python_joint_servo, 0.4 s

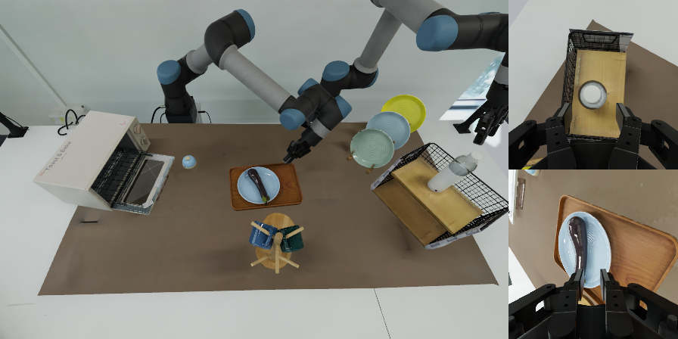R joints -129 -41 57 -85 -128 213, 471 132 130, 29 -62 -73, -30 66 -69, 21. L joints -175 -81 78 -105 -81 -24, 611 636 420, 29 18 -94, 51 -86 -1, 52. Camera 1036 -45 901, -56 3 -83, 4 100 2
right.servo_j([-2.257, -0.711, 0.999, -1.477, -2.237, 3.726])
right.gripper.move(0.021)
left.servo_j([-3.057, -1.417, 1.362, -1.834, -1.420, -0.424])
left.gripper.move(0.052)

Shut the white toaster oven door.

right.servo_j([-2.459, -0.740, 1.117, -1.549, -2.297, 3.712])
